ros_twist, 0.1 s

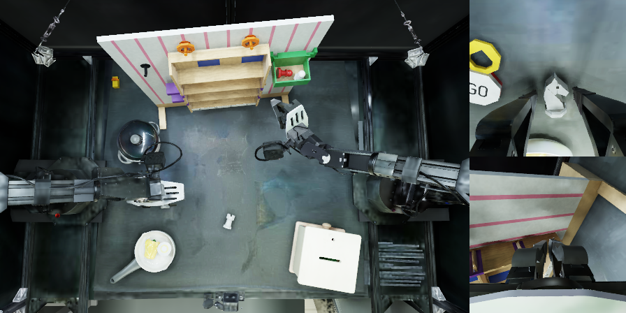R 230 -124 130, 71 52 -48, -40 -26 -88, 0. L -27 198 15, -13 0 -99, 6 -100 0, 36. Camera 15 -2 855, 11 -1 -99, 0 -100 1

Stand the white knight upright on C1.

right_twist: {linear: {x: 0.006, y: -0.001, z: 0.000}, angular: {x: 0.00, y: 0.00, z: 0.00}}
right_gripper: {position: 0.000}
left_twist: {linear: {x: 0.000, y: 0.000, z: 0.000}, angular: {x: -0.04, y: -0.01, z: 0.00}}
left_gripper: {position: 0.000}
